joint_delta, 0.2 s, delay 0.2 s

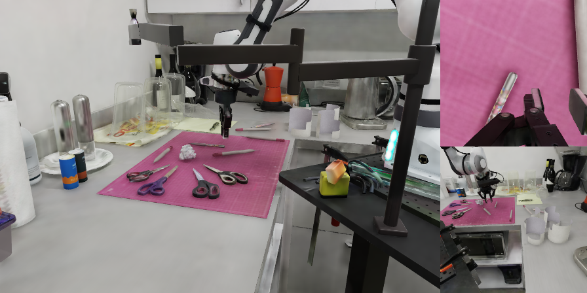R joints 16 37 10 -119 -19 156 -33, 516 267 67, 3 0 -100, -96 28 -3, 29. Camera -506 759 413, 86 -40 -33, -42 -91 0

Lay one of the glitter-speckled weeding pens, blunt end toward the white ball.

R532572482697581364659507
